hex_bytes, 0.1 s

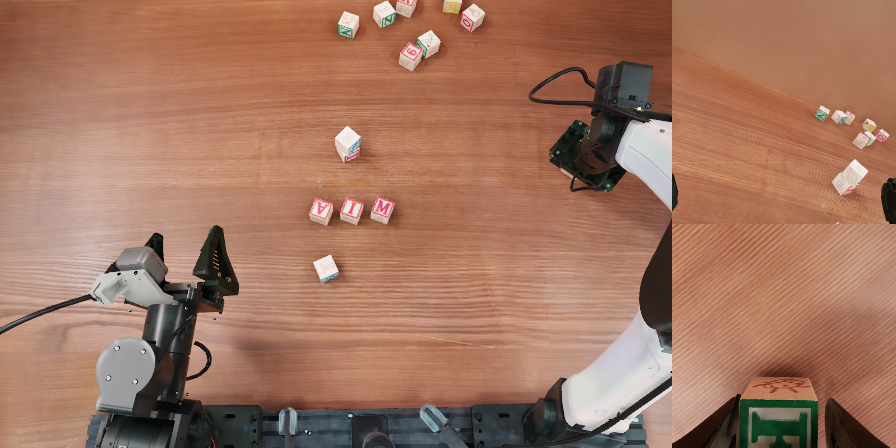R 387 760 343, 22 94 26, 77 -1 -63, 40. L -199 606 174, 6 9 99, 92 -39 -3, 91. Camera 783, -2 95 30, 100 2 0

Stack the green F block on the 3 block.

8197F67CB80481480CA73800800800800800800000
